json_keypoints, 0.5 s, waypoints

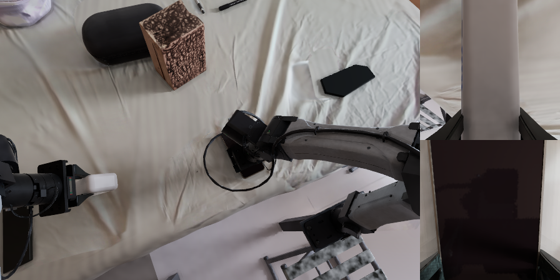R 267 -124 28, 20 3 -98, 2 -100 -3, 73. L 323 275 154, 7 -35 -93, 96 -24 17, 38. Camera 119 56 708, 32 -14 -94, -41 -91 0
{"right": {"points": [243.6, -127.6, 145.3, 266.3, -77.6, 28.9, 268.0, -170.3, 26.4]}, "left": {"points": [314.2, 317.8, 265.9, 350.8, 268.5, 158.8, 295.5, 282.4, 149.1]}}

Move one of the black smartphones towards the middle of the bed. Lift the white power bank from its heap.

{"right": {"points": [245.9, -128.9, 136.5, 275.0, -103.3, 19.9, 274.1, -155.7, 20.0]}, "left": {"points": [314.3, 317.6, 265.9, 332.7, 273.0, 155.6, 313.6, 277.9, 152.3]}}
